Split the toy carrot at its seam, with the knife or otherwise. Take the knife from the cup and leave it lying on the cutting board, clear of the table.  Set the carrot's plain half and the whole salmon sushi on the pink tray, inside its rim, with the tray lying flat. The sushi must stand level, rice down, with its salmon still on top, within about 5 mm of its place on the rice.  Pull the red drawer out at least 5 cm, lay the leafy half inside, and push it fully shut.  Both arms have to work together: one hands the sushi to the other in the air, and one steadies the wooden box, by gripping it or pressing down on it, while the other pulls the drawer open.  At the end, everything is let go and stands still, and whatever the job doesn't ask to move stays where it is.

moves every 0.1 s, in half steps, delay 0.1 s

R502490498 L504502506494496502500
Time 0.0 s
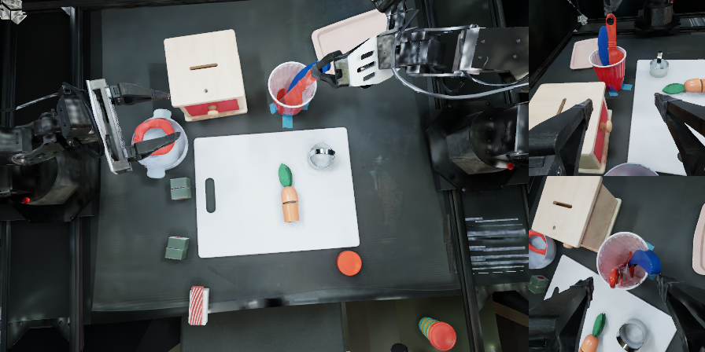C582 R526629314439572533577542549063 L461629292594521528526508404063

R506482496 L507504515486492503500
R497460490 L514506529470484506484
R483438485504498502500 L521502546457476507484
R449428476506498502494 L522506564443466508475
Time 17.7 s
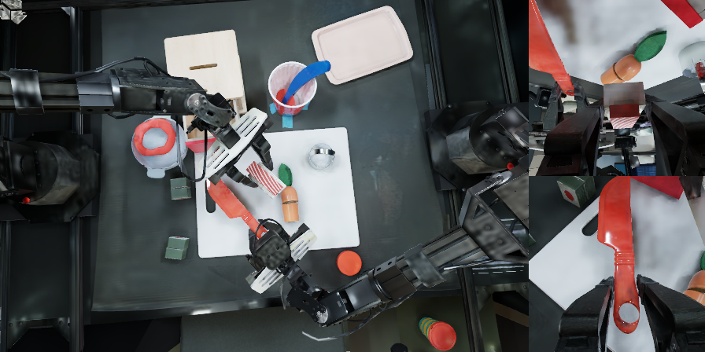C582 R494664244445559559574500568022 L499652267542582460568501573036

hold
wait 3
R500502498496500502490
R502504496494500506490
R504522496491500507490
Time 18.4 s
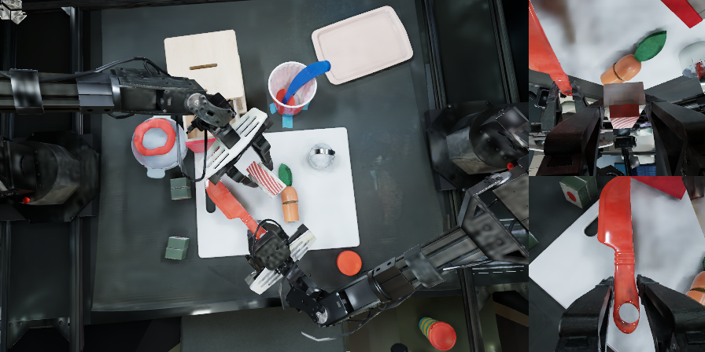C582 R493664243444559558574503568022 L499652267542582460568501573036

R508538499494500506490
R510550501
R510558503
R508548503
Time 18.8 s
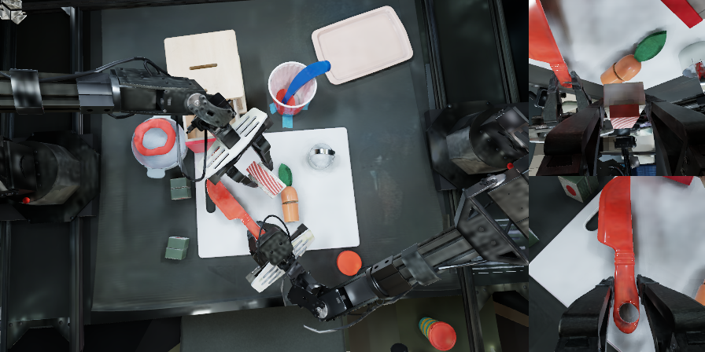C582 R493671243442559556574509567022 L499652267542582460568501573036

R508534503
R510520503
R510514503
R510510503
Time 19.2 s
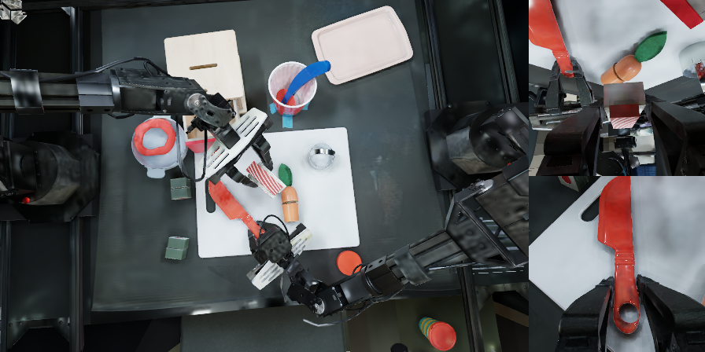C582 R493674243442559556574508567022 L498652267542582460568501573036

R510510503
R510508503500498498518
R506506500500498498518
R504502498500498500515
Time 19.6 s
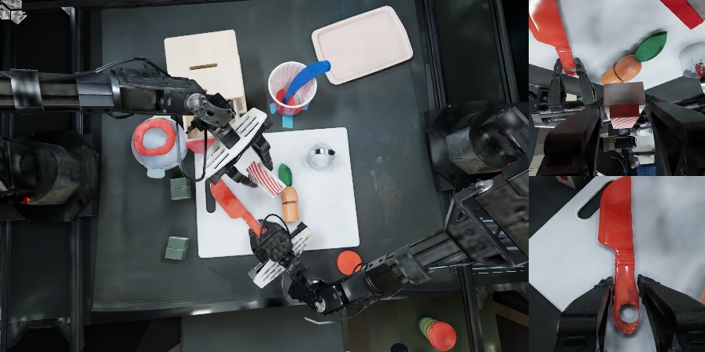C582 R493675243442559556573508568037 L498652267542582460568501573036

R504502500
R504502500
hold
hold
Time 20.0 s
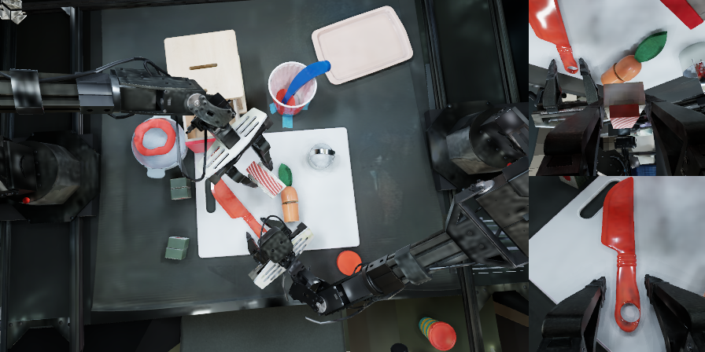C582 R494675243442559556573508568039 L498652267542582460568501573036

R504490498
R506478496
R510452497498502496500
R513424493494502496500
R526392500487502491511
